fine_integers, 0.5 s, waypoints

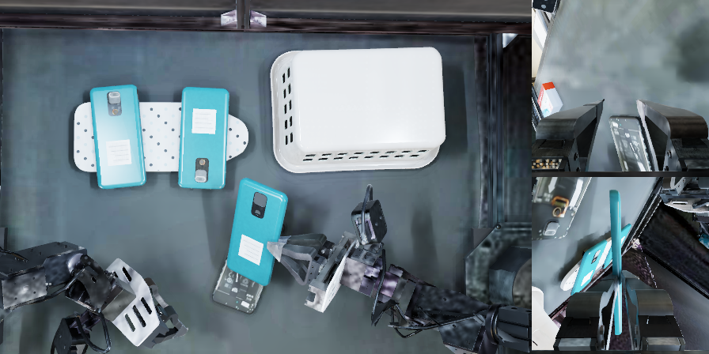R 75 -47 120, 35 87 -35, -38 47 79, 2. L -49 104 69, -52 -48 -71, 47 53 -71, 31. Camera 146 4 843, 3 -5 -100, 1 -100 5
7458,-4666,12019,-1989,22187,13770,162,-4920,10420,6864,-9648,-24454,9830,3149

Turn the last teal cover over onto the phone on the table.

2253,-4347,7829,4855,25939,13896,0,-4916,10418,6862,-9642,-24454,9853,3200
